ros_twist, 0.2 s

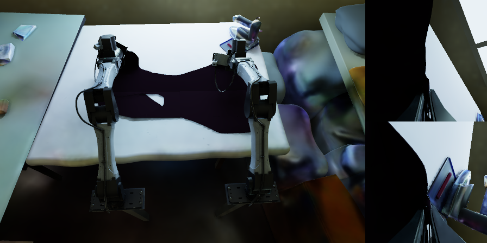R 675 -267 75, 77 -3 -64, 63 -9 77, 8. L 722 292 126, 89 -5 -45, 35 -53 77, 8. Camera -148 29 908, 48 -3 -88, -5 -100 1

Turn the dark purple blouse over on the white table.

right_twist: {linear: {x: -0.002, y: 0.002, z: -0.007}, angular: {x: 0.00, y: 0.00, z: 0.00}}
right_gripper: {position: 0.000}
left_twist: {linear: {x: 0.002, y: -0.001, z: -0.002}, angular: {x: 0.00, y: 0.00, z: 0.00}}
left_gripper: {position: 0.000}
